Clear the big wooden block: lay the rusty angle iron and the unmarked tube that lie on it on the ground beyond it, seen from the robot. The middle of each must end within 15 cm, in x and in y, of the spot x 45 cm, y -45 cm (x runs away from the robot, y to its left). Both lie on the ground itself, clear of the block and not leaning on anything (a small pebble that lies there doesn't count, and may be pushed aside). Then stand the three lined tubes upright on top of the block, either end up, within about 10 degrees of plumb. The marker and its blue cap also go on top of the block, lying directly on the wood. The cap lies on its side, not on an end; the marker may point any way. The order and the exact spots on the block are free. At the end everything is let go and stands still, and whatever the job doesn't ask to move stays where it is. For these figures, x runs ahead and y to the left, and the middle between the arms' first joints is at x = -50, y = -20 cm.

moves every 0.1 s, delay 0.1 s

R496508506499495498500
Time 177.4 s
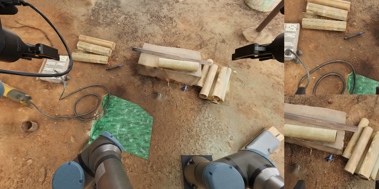C566 R584588324499588548600502500088 L417588324499588548600501500088

R492516512498490495500
R484531524497481491500
R480539531496476489500
R477547537496471487493
R475549538495470486493
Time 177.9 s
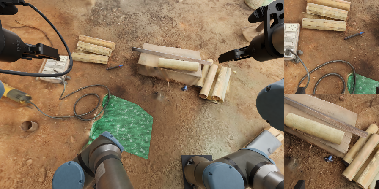C566 R578599333497589545597491524088 L417588324499588548600501500088

R474550539495469485490
R475550540495470485500
R476550539495470485493
R475550539495470486500
R475550539495469486493
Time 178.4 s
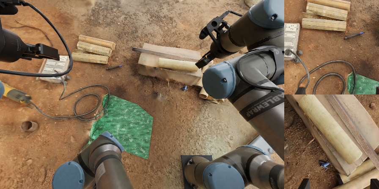C566 R565624352500593536567473569074 L417588324499588548600501500088

R475549540496469486500
R476547539496470486494
R476545537496471486500
R481535530496478489500
R486527523497483492500
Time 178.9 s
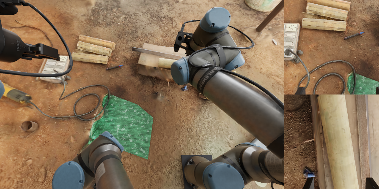C566 R554645368504595531522469592068 L417588324499588548600501500088

R493513512499492496500
R497506505500496498500
hold
hold
hold
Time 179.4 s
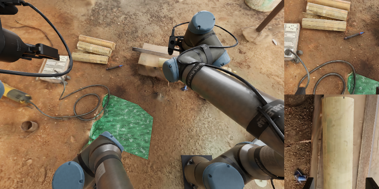C566 R552648371506595530515469594068 L417588324499588548600501500088

R502513504500500500509
R503527509500500500509
R504541513499500500511
R504545514
R504539512
R503530509
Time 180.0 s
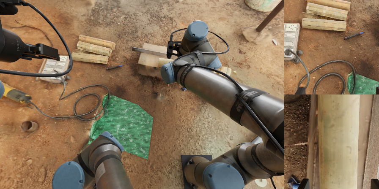C566 R554663376506595530515470594079 L417588324499588548600501500088

R502517505
R501511503
R501504501500500500460
R500502500500500500460
R500500499500500500460
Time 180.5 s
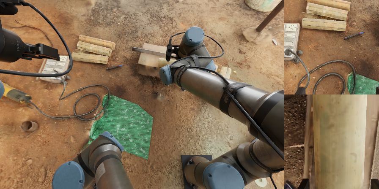C566 R554668378506595530515470594070 L417588324499588548600501500088

R500500500500500500460
R500500500500500500460
R500500500500500500460
R500500500500500500460
R500486501
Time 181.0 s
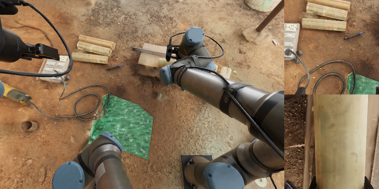C566 R554668378506595530515470594055 L417588324499588548600501500088

R500473502
R500456520
R501451536
R503465560501499502490
R503486569
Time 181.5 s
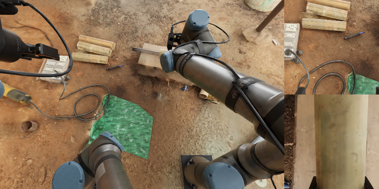C566 R554651388505595530515469594055 L417588324499588548600501500088

R504501578
R503501578500500502490
R504503578
R503504578500499502490
R503508577500499502490
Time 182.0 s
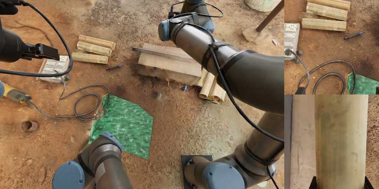C566 R554651420502595531515469594055 L417588324499588548600501500088

R504511577
R504523574500499502490
R503531571500499502490
R503547562
R503556554
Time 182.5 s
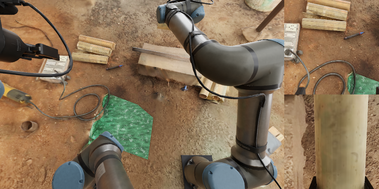C566 R555661457498595531514470594055 L417588324499588548600501500088

R503565541
R502568532
R502558519
R501547512
R501525504
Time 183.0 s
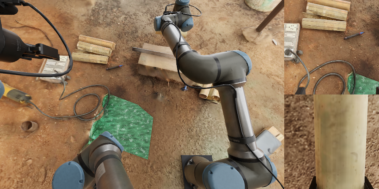C566 R555688470499595531514470594055 L417588324499588548600501500088

R501512502
hold
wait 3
R501510500
R500518500
R500523500
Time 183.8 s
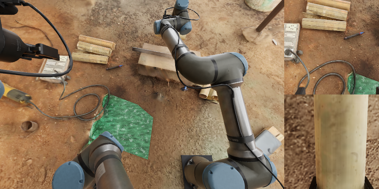C566 R555693471498595531514470594055 L417588324499588548600501500088

R500522500
R500516500
R500511499
R500505499
R500503499
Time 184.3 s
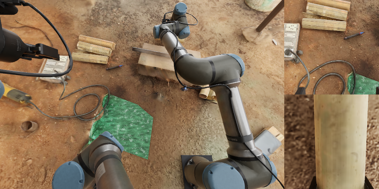C566 R555699471498595531514470594055 L417588324499588548600501500088

hold
hold
R500500500500499500526
R500500500500499500526
R500500500500500500526
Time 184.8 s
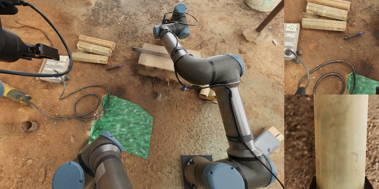C566 R555699471498595531514470594057 L417588324499588548600501500088

R501500500500500500520
R501500500500500500507
hold
hold
hold
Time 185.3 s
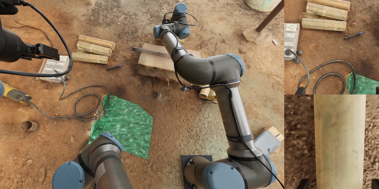C566 R555699471498595531514470594080 L417588324499588548600501500088

hold
hold
hold
R500487495
R500474491
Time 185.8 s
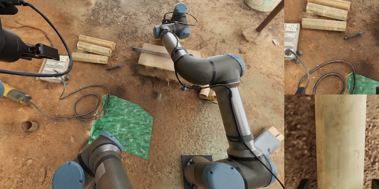C566 R556699470498595530514470594080 L417588324499588548600501500088

R500449491499501500500
R499433496498501500500
R498423493496502500492
R497421489495502500492
R494427473494503500486
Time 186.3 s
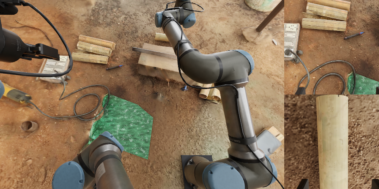C566 R556673466499597525516475596073 L417588324499588548600501500088

R491434461494503500493
R488454442494503500488
R487468434494502500494
R486489426494502500490
R486495427495502500500
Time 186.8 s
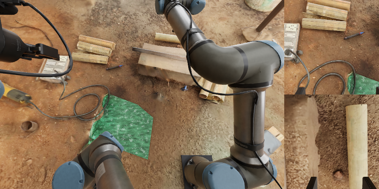C566 R553655444500599516519484597061 L417588324499588548600501500088

R486504426495502500492
R486504426495502500500
R486505428495502500492
R487505430496502500495
R489503445497502500494
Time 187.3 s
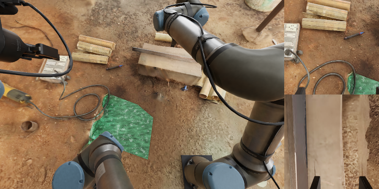C566 R547658408501600507523493597048 L417588324499588548600501500088

R492502458
R495500480
R498499491
R499497500
R499497500
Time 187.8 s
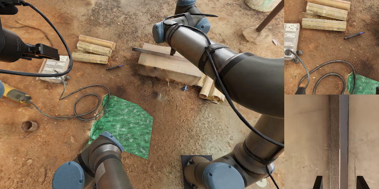C566 R546659397502600505524495597047 L417588324499588548600501500088

R499498500
hold
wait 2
R500511502
R500523503
R501531502
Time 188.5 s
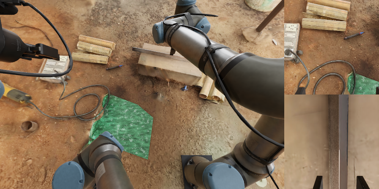C566 R545660398501600506524494597047 L417588324499588548600501500088

R501529501
R502520500
R501514500
R502508499
R501505500
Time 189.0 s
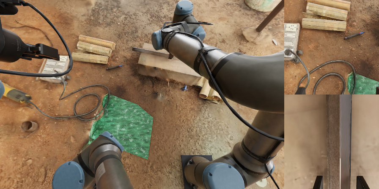C566 R545669398501600506524494597047 L417588324499588548600501500088

R501503500
R501503500
R501503500
R501503500
R501502500
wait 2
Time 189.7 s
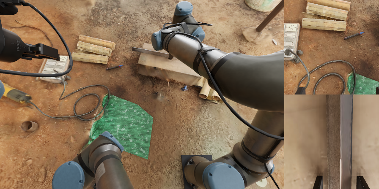C566 R546670398501600506524494597047 L417588324499588548600501500088

hold
R500500500499500500460
R500500500499500500460
R500500500499500500460
R500500500500500500469
R500500500500500500469
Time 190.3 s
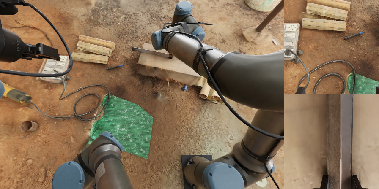C566 R546670398501600505524495597031 L417588324499588548600501500088

R500500500500500500469
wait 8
R501487501
R501473503
R504464520
R506464536501499501490
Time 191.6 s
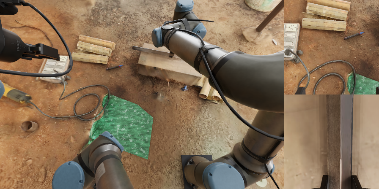C566 R546665399502600504524496597031 L417588324499588548600501500088

R510479554501498502490
R510492559
R511501565501498502490
R511501564
R512512561501498502490
